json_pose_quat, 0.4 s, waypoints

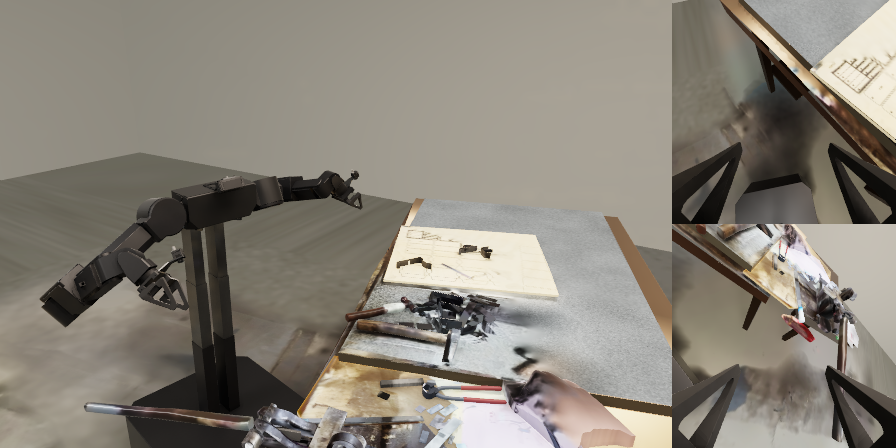R 510 -356 176, 75 32 -58, 64 -59 50, 99. L 142 638 137, 12 66 -75, 98 -17 1, 99. Base. Camera 1589 -842 799, -68 65 -34, 69 72 0
{"right": {"position": [0.510, -0.356, 0.176], "rotation": [0.059, 0.766, 0.449, 0.456], "gripper": 0.099}, "left": {"position": [0.142, 0.638, 0.137], "rotation": [0.227, -0.715, -0.602, -0.275], "gripper": 0.099}, "base": [0.000, 0.000, 0.000]}

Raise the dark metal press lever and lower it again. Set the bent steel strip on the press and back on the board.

{"right": {"position": [0.511, -0.356, 0.176], "rotation": [0.057, 0.767, 0.448, 0.457]}, "left": {"position": [0.143, 0.639, 0.137], "rotation": [0.223, -0.714, -0.606, -0.271]}, "base": [0.019, -0.004, -0.023]}
